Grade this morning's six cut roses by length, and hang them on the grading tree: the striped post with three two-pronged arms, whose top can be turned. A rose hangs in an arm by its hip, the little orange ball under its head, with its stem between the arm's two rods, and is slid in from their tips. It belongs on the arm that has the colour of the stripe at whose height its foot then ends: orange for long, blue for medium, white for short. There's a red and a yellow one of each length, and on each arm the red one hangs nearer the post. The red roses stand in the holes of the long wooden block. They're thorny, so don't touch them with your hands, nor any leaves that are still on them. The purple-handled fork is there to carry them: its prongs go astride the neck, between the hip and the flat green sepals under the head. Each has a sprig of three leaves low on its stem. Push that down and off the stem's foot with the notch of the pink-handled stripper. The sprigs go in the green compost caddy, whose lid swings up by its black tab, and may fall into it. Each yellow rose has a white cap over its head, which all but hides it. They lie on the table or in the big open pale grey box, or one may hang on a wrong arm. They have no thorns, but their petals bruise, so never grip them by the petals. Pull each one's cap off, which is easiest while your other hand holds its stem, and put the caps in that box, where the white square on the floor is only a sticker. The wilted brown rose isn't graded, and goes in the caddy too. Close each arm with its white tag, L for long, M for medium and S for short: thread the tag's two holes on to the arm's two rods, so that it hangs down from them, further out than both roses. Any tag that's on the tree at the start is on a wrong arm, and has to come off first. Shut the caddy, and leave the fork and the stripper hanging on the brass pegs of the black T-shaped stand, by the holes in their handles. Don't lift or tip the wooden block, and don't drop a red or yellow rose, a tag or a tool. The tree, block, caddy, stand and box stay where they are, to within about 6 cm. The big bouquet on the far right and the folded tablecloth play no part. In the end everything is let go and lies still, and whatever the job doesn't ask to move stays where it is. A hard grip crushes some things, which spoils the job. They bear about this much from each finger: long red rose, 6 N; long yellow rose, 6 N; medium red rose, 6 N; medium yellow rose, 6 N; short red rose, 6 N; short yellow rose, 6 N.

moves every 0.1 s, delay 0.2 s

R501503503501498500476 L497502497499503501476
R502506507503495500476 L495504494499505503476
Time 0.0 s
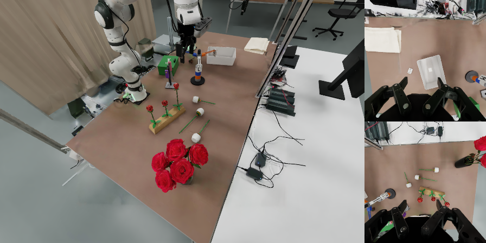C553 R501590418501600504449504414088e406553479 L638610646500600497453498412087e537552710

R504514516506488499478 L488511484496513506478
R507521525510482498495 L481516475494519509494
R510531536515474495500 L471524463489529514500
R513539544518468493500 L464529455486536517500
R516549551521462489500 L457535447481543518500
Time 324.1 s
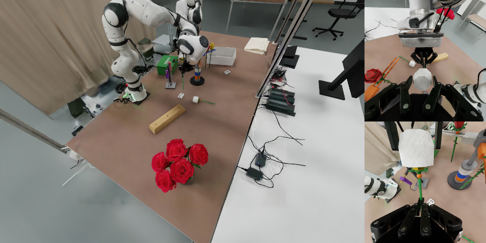C553 R492659495463582543592527529007e410553487 L493633514498575434408473472059e518566670

L500500502501500500460
L500500502501499500460
L500500502
L500500502
L500500502
L500500502
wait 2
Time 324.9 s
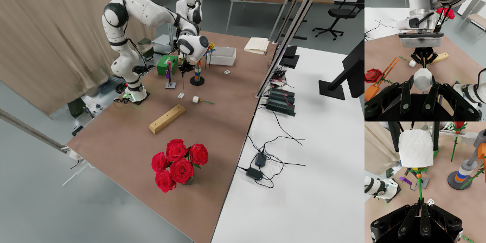C553 R492659495463582543592527529007e410553487 L493633514498575434408474472054e518566670

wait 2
L501499502
L501498503
L500496504
L500495505
L500493506
L500491508
L500489509
L500488511
L500487512
L500486513
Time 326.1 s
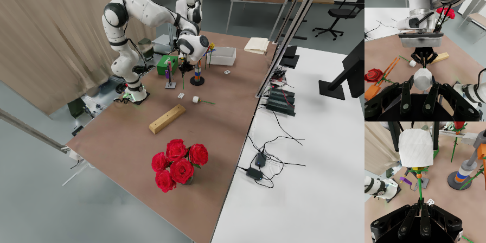C553 R492658495463582543592527529007e410553487 L493633514499576435408474472054e518566671

L500485515
L500485517
L499481523
L499479529
L499481529
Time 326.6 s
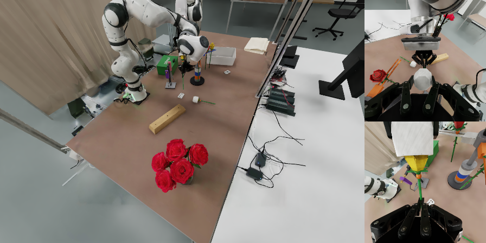C553 R492659495463582543592527529007e411553486 L494628515500575434408475472054e518564673

L499484528
L500492523501500503490
L500499519501500503490
L500503515501501503490
L499504513501501503490
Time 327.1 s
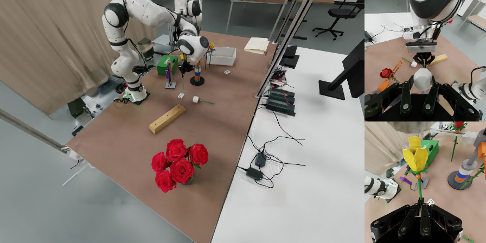C553 R492659495462582543592527529007e411553486 L494621520501575433407475472054e518561678

L499502512501501503490
L499501511501501503490
L499500511501501503490
L499500511501501503490
L499500511501501503490
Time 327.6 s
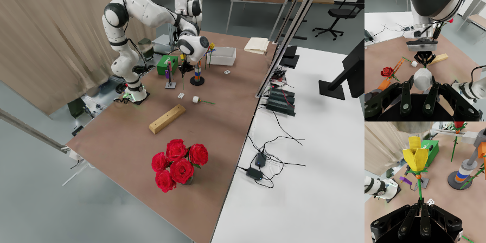C553 R492659495462582543592527529007e411553486 L494622521501575434407475471054e518560678

L499500511
L499500511
L499500511
L499500511
L500500510
L501500508
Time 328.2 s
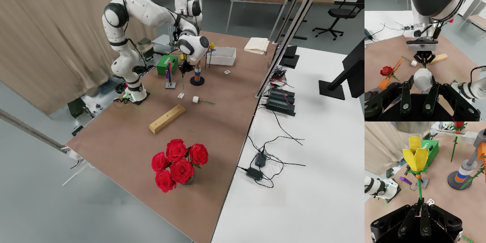C553 R492659495463582543592527529007e411553486 L493622521499575434408474471054e518560679

L500500504
hold
L499500498
L499500497
L499500497
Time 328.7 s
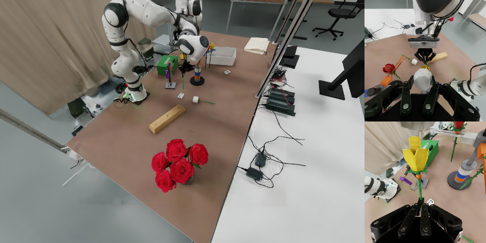C553 R492659495463582543592527529007e411553487 L494622524499576435408474471054e519559681

L499500497
L499499497
L499499497
L499499497
L499499497
L499499497
L499499497
L499500497
L499500497
L499501498
L500501498
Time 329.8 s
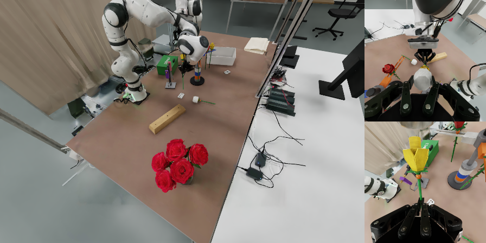C553 R492659495463582543592527529007e411553486 L494622524498576435408473472054e519559681

R505500499502501499495 L504500502
R509502497504502499495 L508498506501500500490
R523505493510506497495 L519494518503500500490
R536508488516509496495 L529490530506500499490
R553515482525513495495 L544488545509501498490
R567521478531516494495 L554486558511501498490
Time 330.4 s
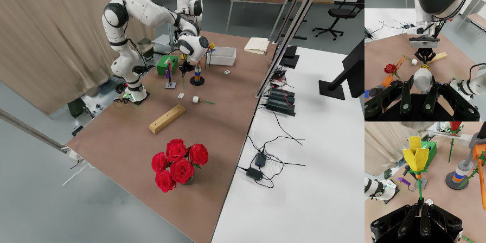C553 R494659495466582547594524526007e412554485 L496621525497576435408473472054e519558683

R571526477534517494495 L560488565512500498490
R568530478534517494495 L563490569512500498490
R556527485532514494495 L562495569512500498490
R546520491530512494495 L563499567512501499490
R535511497524508495495 L563503565513501499490
